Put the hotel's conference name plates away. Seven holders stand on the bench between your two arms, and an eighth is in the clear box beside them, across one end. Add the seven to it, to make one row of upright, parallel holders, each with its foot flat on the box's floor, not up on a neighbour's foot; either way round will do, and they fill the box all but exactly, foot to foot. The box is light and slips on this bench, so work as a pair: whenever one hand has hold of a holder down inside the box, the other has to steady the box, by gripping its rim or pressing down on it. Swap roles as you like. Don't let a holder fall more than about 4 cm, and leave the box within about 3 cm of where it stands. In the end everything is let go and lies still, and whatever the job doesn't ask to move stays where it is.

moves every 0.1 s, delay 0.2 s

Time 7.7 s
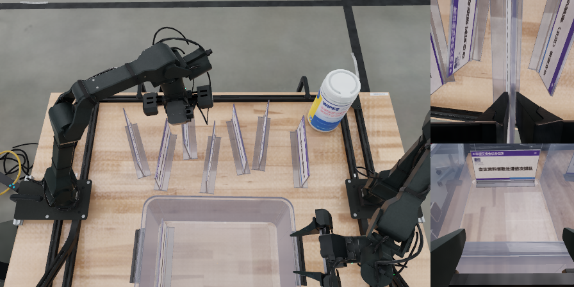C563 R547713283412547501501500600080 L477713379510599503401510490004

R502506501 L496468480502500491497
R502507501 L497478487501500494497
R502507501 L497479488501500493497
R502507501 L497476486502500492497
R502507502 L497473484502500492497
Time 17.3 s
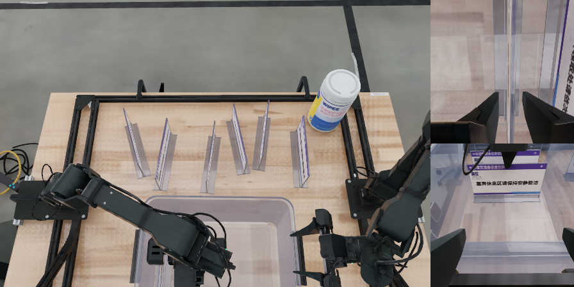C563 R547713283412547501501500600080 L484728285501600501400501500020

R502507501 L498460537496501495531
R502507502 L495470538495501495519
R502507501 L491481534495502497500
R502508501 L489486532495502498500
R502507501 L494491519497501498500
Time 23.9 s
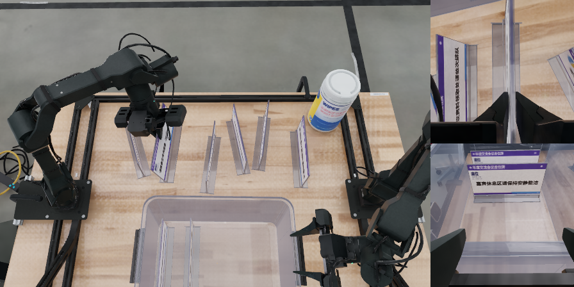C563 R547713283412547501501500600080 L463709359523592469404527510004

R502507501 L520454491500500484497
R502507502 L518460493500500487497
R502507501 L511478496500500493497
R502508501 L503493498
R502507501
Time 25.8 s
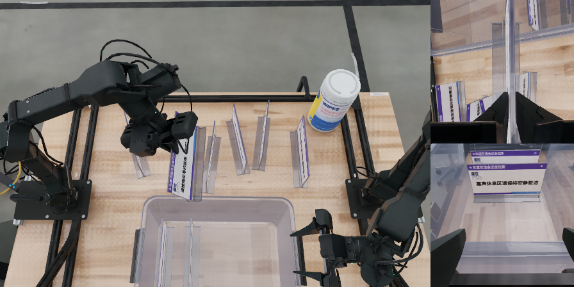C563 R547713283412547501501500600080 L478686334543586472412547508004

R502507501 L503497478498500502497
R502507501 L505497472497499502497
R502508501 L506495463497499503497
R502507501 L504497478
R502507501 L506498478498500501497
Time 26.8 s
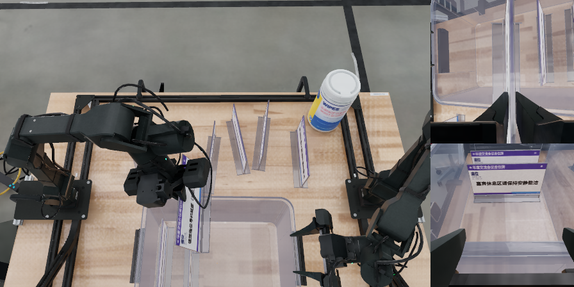C563 R547713283412547501501500600080 L484683305539586466409542503004

R502507501 L509500463496500504497
R502507501 L505500478498499503497
R502507501 L506507481498499503497
R502507501 L509515476498499505497
R502507501 L510519470498500507497
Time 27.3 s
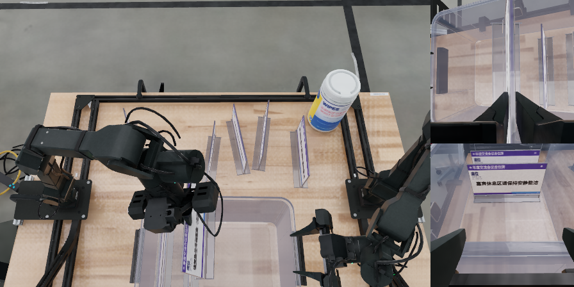C563 R547713283412547501501500600080 L487683293535586463408538501004

R502507501 L509525481499500508497
R502507501 L508531492501500509497
R502507501 L508536495502500510497
R502507501 L505521497501500505497
R502507501 L505521498501500505497
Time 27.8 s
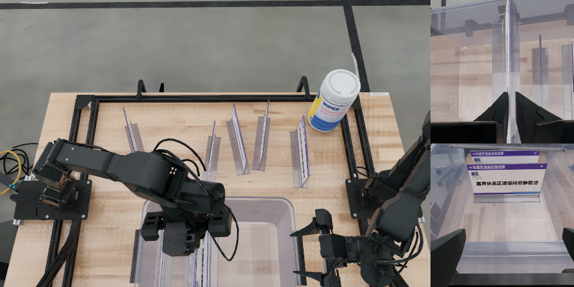C563 R547713283412547501501500600080 L492696284524590462403526500004

R502507501 L506529498501500508497
R502507501 L508537498502500510497
R502507501 L505522499501500505497
R502507501 L504521499501500504497
R502507501 L505528499501500506497
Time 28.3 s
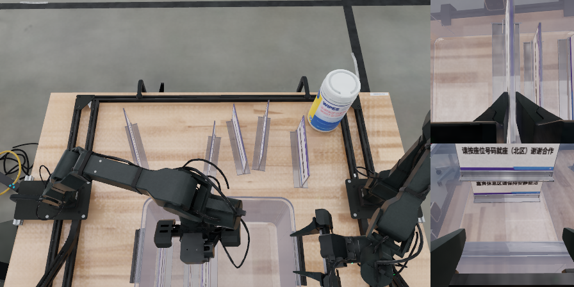C563 R547713283412547501501500600080 L494710283512593464401513500004

R502507501 L505537499501500508497
R502507502 L504524500501500505497
R502507501 L503522499501500503497
R502507501 L505528499500500504497
R502508501 L503526499500500504497
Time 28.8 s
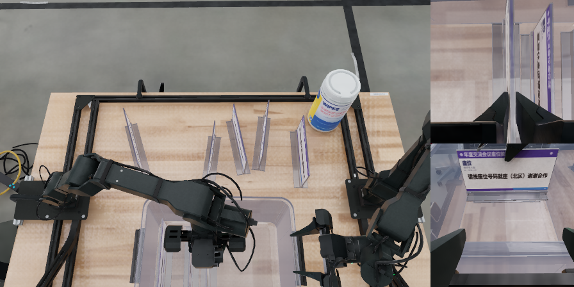C563 R547713283412547501501500600080 L496723283504594466400504500004

R502506501 L501519500
R502507501 L501514499
R502507501 L500513499
R502507501 L500509500
R502507501 L496506500
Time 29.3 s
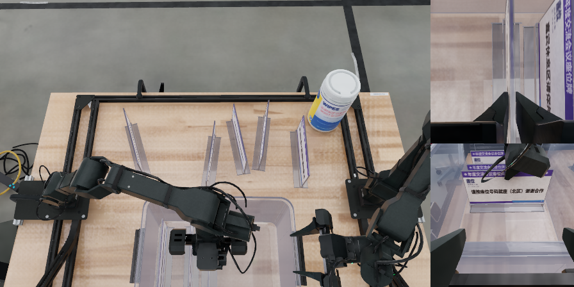C563 R547713283412547501501500600080 L497734283500594466400500500004

R502507501 L492504500
R502507501 L487502500
R502507501 L484501500
R502507501 L483502500
R502507501 L485501500
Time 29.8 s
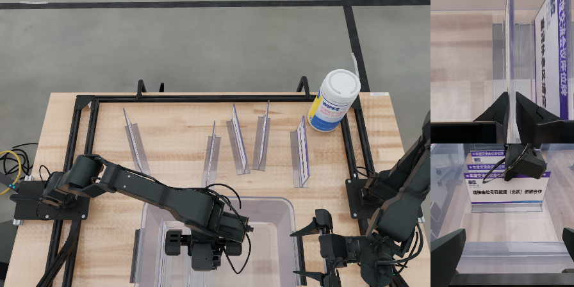C563 R547713283412547501501500600080 L493736283501594466400501500004

R502507501 L488501500
R502507501 L493502501
R502507501 L494501500
R502507502 L494501500
R502507501 L494501500
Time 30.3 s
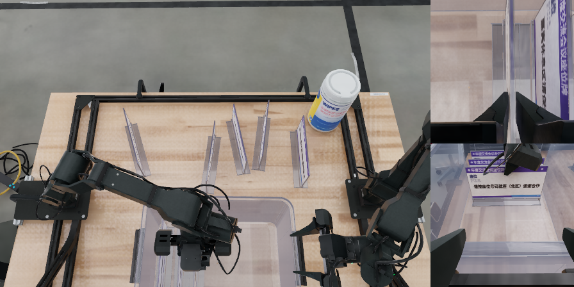C563 R547713283412547501501500600080 L487736283501594466400501500004

R502508501 L494501500
R502507501 L494501500
R502507501 L494502500
R502507502 L495501500
R502507501 L497501500
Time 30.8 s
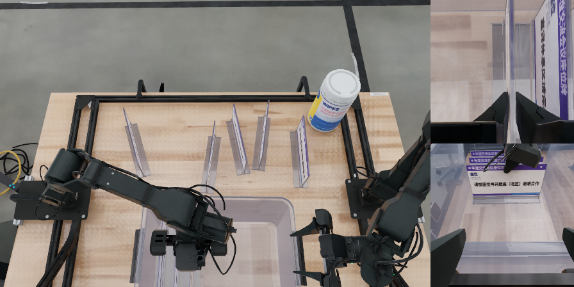C563 R547713283412547501501500600080 L485736283501594466400501500004

R502507501 L498501500
R502507502
R502506501
R502507501
R502507501
R502508501
R502508501
R502507502
R502507501
R502507501 L502500500500500501517
R502507501 L505500500500500500517
R502507501 L504487501500500500513
R502507501 L504473501
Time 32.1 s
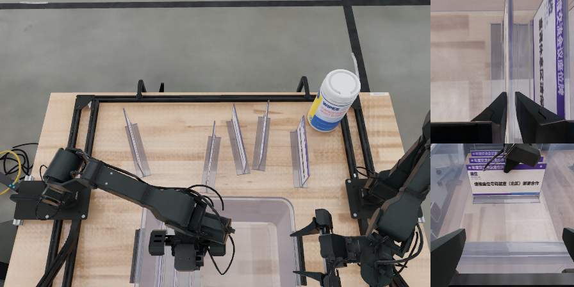C563 R547713283412547501501500600080 L484736283500594466400500500013

R502507501 L503462510500499500500
R502507501 L503458519499498500500
R502507501 L498457533498497500531
R502507502 L493459541498497500531
R502507501 L488472539499496500519
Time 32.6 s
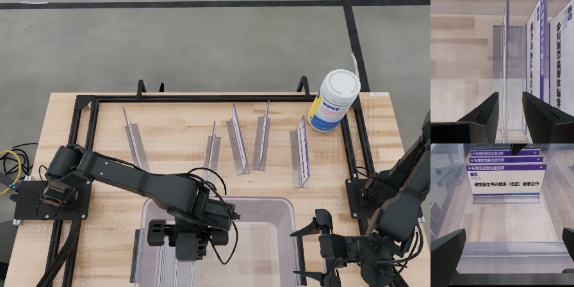C563 R547713283412547501501500600080 L485721288499594466400498498025

R502506501 L486483533499496498500
R502506501 L484488530498496498500
R502507501 L489491521498497498500
R502507501 L489493522499497497500
R502507501 L485494526499497497500
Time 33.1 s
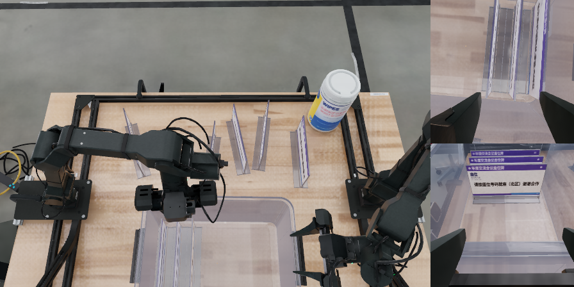C563 R547713283412547501501500600080 L478710306502593463400498491050

R502507501 L483492532499496496500
R502507501 L488494522500498497500
R502507501 L489497522500498497500
R502507501 L485500527499497497500
R502507501 L482501533499496496500
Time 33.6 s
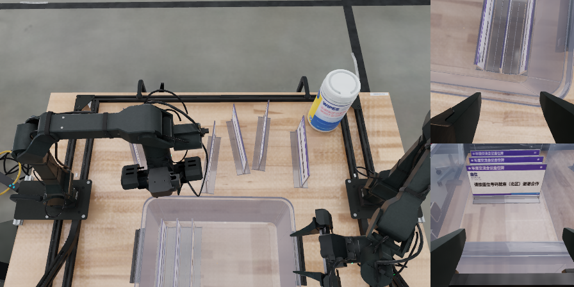C563 R547713283412547501501500600080 L470707318507592461401501485050

R502507502 L488501522499498497500
R502507501 L489502522500498497500
R502508501 L486504527500497496500
R502508501 L482506532500496496500
R502507501 L488504522500498496500
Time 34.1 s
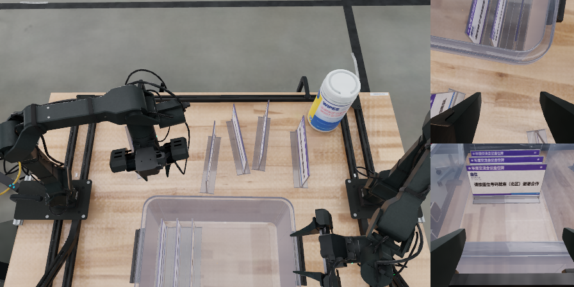C563 R547713283412547501501500600080 L462708330513591460402505480050

R502507501 L488503522500498496500
R502507501 L486504527501497496500
R502507501 L483506533501497496500
R502507501 L488504522501499497500
R502507501 L488505522500498498500
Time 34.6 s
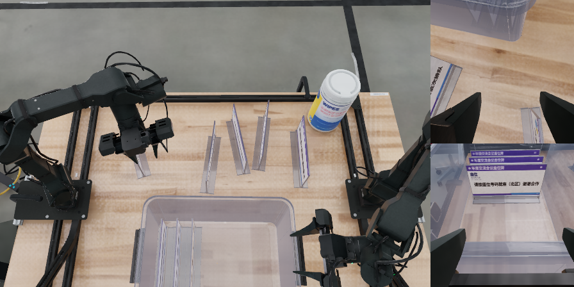C563 R547713283412547501501500600080 L454711344520590460404511474050

R502507501 L486507527501498498500
R502507501 L482509532501496498500
R502507501 L488507522
R502507501 L488509522
R502507501 L486513526500499500500
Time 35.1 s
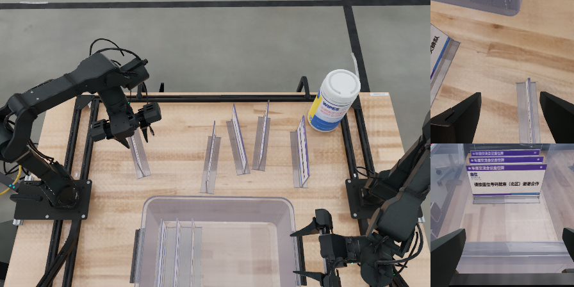C563 R547713283412547501501500600080 L447714356525589462406514471050

R502507501 L484514528
R502507501 L489511521501500501500
R502507501 L491509517501500501500
R502507501 L493508515500500501500
R502507501 L494506514500500501500
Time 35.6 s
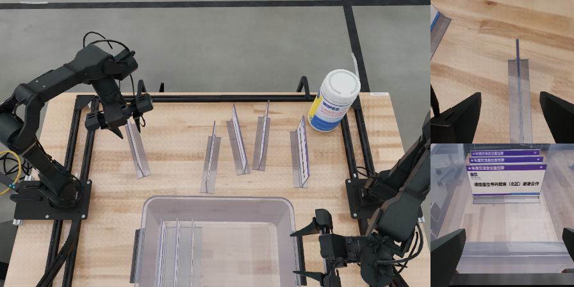C563 R547713283412547501501500600080 L440720366525589461406513469050

R502507501 L495505512
R502507501 L496504510
R502507501 L497503508501499501500
R502506501 L498502507
R502507501 L498502506
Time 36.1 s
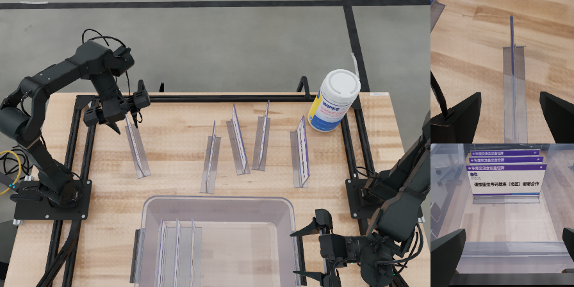C563 R547713283412547501501500600080 L436723372524589460406511468050

R502507501 L498502506
R502507501 L498502506
R502507501 L498502506
R502507501 L499501505
R502507501 L500500504
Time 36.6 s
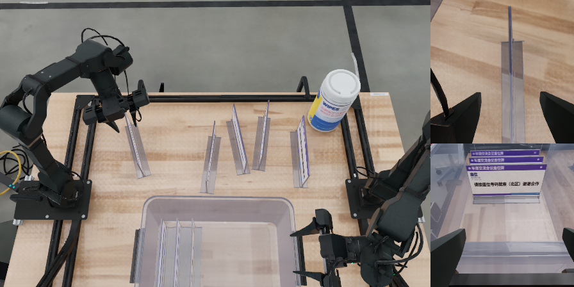C563 R547713283412547501501500600080 L435724373523589460406510467050

R502507501 L501500502
R502507501 L501500502
R502507501 L501499502
R502507502
R502507501
R502508501
R502507501
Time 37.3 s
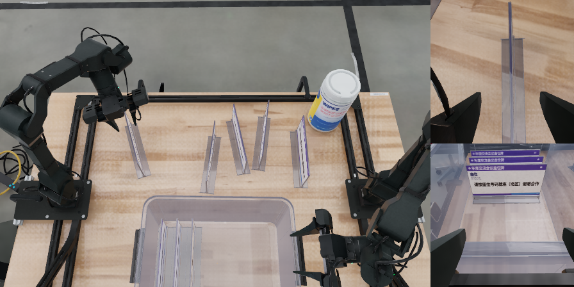C563 R547713283412547501501500600080 L435724374523589461406510467050

R502507501 L501509498498500503483
R502507501 L501519495497500506483
R502507501 L502523493496501507489
R502507501 L502522494496500507500
R502507501 L501519496498500504500
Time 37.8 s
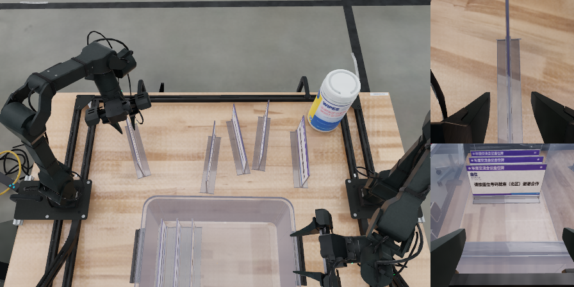C563 R547713283412547501501500600080 L435729373519589458405505468034

R502507501 L500516497
R502507501 L500509498500500500467
R502507501 L500503499500500500467
R502507502 L500500500500500500480
R502507501
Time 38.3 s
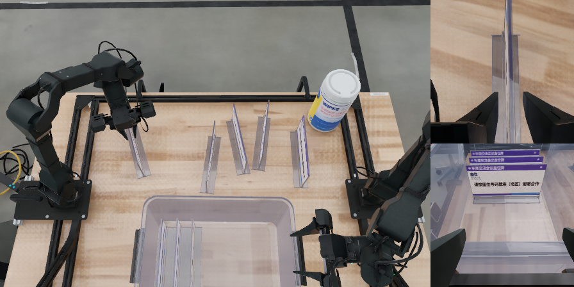C563 R547713283412547501501500600080 L436736372514589456405499468012

R502507501
R502506501
R502507502 L500490499
R502507501 L500480500
R502507501 L499468497503500495497
R502507501 L497463494505500489497
R502507501 L508461487507500485497
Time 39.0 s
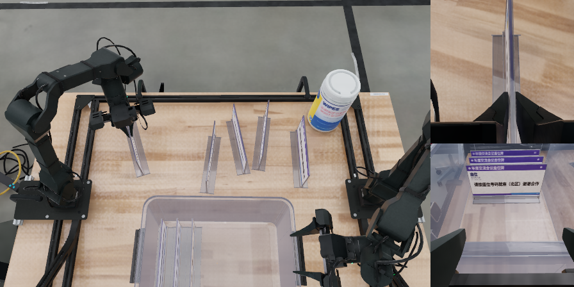C563 R547713283412547501501500600080 L436731371515589457405500468004

R502507501 L520460482507501483497
R502507501 L531459480505501484497
R502507501 L536458482504501486497
R502507501 L539457482503501488497
R502507501 L539458483502501490497
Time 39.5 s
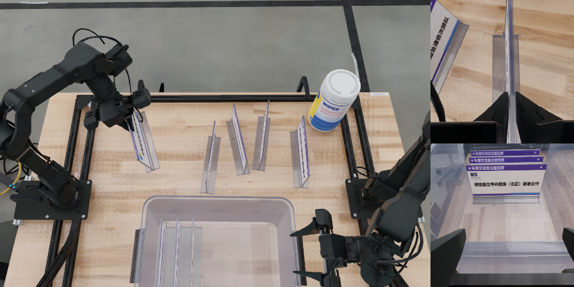C563 R547713283412547501501500600080 L444711365536587466408527470004

R502507501 L539458484502501491497
R502507501 L539458484502502491497
R502507502 L534463487501501493497
R502507501 L530469489500501495497
R502508501 L517484494
